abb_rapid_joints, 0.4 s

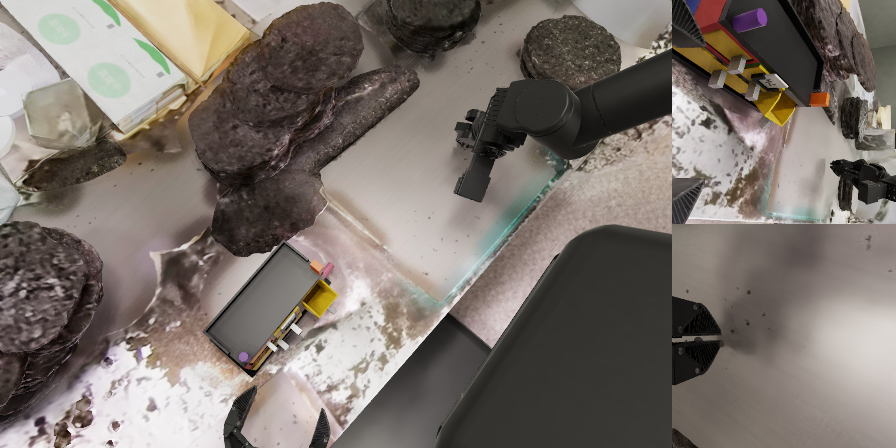R joints -29 -75 81 -107 37 32 45, 321 -455 45, 21 -29 -93, 91 41 8, 6. L joints -65 49 -157 -91 39 -50 28, 227 118 100, 40 -81 -43, -90 -44 0, 108. Camera 178 68 946, 22 -23 -95, -72 -69 0
T_ROB_R: MoveAbsJ [-29.2,-74.6,80.7,-107.4,37.3,32.2,45.4], vmax, fine, tool0;
T_ROB_R: g_MoveTo 5.8;
T_ROB_L: MoveAbsJ [-65.3,48.6,-156.6,-91.0,39.0,-50.2,28.2], vmax, fine, tool0;
T_ROB_L: g_MoveTo 108.0;

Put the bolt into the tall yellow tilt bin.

T_ROB_R: MoveAbsJ [-27.7,-74.0,80.7,-115.9,38.1,40.8,46.5], vmax, fine, tool0;
T_ROB_R: g_MoveTo 0.0;
T_ROB_L: g_MoveTo 107.9;
